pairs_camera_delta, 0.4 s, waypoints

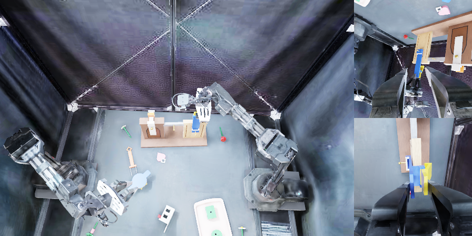R 94 -14 1101, -19 41 89, -1 -91 42, 23. L -172 265 948, 62 -11 78, -72 -48 50, 26. Camera 1267, 1 -44 -90

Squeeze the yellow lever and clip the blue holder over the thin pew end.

R: position x=-1 y=+4 z=+5 rotation rx=+0.5 ry=-0.9 rz=+0.4 grip=-23 | L: position x=+0 y=+0 z=+0 rotation rx=+0.0 ry=+0.1 rz=-0.1 grip=+1
